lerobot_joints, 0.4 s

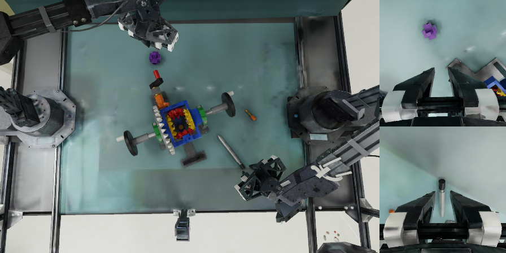R joints 46 6 33 -18 55 -69, -188 -212 56, 21 15 -97, -59 80 0, 26. L joints 25 14 -6 1 82 -40, 182 84 181, 0 0 -100, -43 -90 0, 22. Camera -161 -10 797, 16 -2 -99, -2 -100 2
{"right_j1.pos": 45.6, "right_j2.pos": 5.6, "right_j3.pos": 33.0, "right_j4.pos": -18.1, "right_j5.pos": 55.3, "right_j6.pos": -69.5, "right_grip.pos": 42, "left_j1.pos": 25.0, "left_j2.pos": 13.8, "left_j3.pos": -6.2, "left_j4.pos": 0.9, "left_j5.pos": 82.3, "left_j6.pos": -40.1, "left_grip.pos": 36}

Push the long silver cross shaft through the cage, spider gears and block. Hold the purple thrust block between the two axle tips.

{"right_j1.pos": 45.6, "right_j2.pos": 5.6, "right_j3.pos": 33.0, "right_j4.pos": -18.1, "right_j5.pos": 55.3, "right_j6.pos": -69.6, "right_grip.pos": 44, "left_j1.pos": 29.4, "left_j2.pos": 16.8, "left_j3.pos": -2.2, "left_j4.pos": 1.1, "left_j5.pos": 75.9, "left_j6.pos": -51.6, "left_grip.pos": 38}
